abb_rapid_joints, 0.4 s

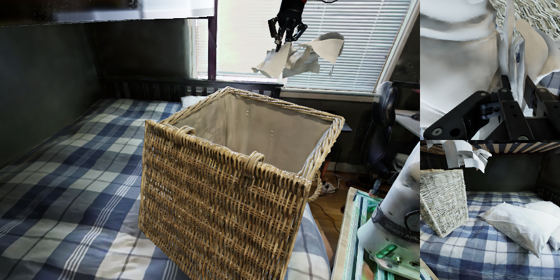R joints -14 -7 -7 -88 11 78 27, 475 -126 624, 1 22 -98, 73 67 16, 16. Camera 216 652 736, 50 -69 -53, -81 -59 1
MoveAbsJ [-14.4,-7.0,-6.7,-87.7,10.9,77.5,27.0], vmax, fine, tool0;
g_MoveTo 16.3;

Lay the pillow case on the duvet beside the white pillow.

MoveAbsJ [-14.2,-12.8,-6.3,-115.1,10.6,99.1,22.7], vmax, fine, tool0;
g_MoveTo 0.0;
